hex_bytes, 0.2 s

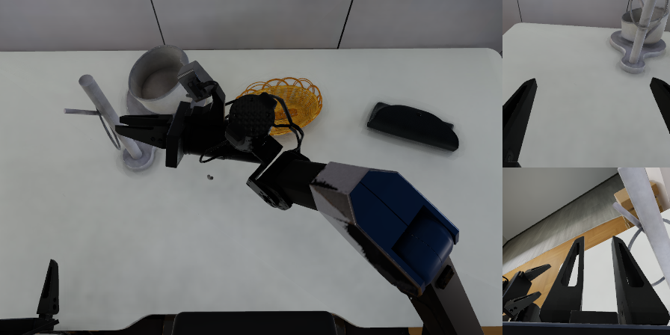R -175 449 264, -99 -13 10, 2 51 86, 24. L -337 544 76, -4 1 100, 100 -5 4, 97. Camera 670, 0 91 40, 100 0 0

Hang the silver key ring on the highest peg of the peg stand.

7F280C803800800800BC0800800800800800800000
